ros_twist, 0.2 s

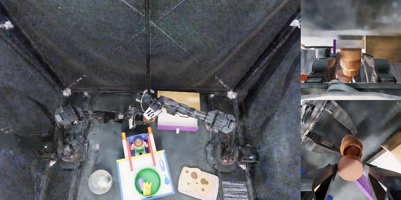R 196 -22 131, -2 22 -97, 71 -68 -17, 43. L 208 16 72, 8 -91 -40, 100 8 0, 51. Camera -231 -23 1260, 43 1 -90, 2 -100 0

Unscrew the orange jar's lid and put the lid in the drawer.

right_twist: {linear: {x: -0.002, y: -0.009, z: 0.025}, angular: {x: -0.02, y: 0.02, z: 0.02}}
right_gripper: {position: 0.000}
left_twist: {linear: {x: 0.002, y: -0.001, z: -0.003}, angular: {x: 0.00, y: 0.00, z: 0.00}}
left_gripper: {position: 0.011}
